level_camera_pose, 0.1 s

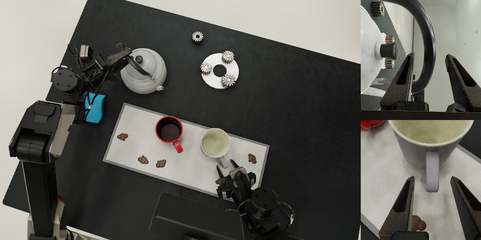R 140 733 1, -31 58 75, 92 0 38, 46. L -161 646 332, 78 0 62, 0 -100 0, 41. Camera 810, 0 98 20, 100 0 0
R535683250469558575592500538046 L460661333578500562500400500041

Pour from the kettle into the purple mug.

R535684251469558575592500538000 L460662334578500562500400500000
